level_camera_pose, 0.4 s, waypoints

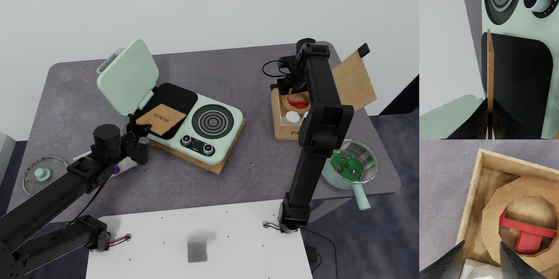R 283 723 613, -3 96 26, 98 -2 18, 34. L -206 676 436, 43 40 81, -18 92 -36, 4. Camera 865, -1 87 50, 100 1 0
R571681403497596526598498518034 L448669359543540581482592464004

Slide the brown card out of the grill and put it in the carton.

R561674396495589546591486538034 L466653359560532573491594466000
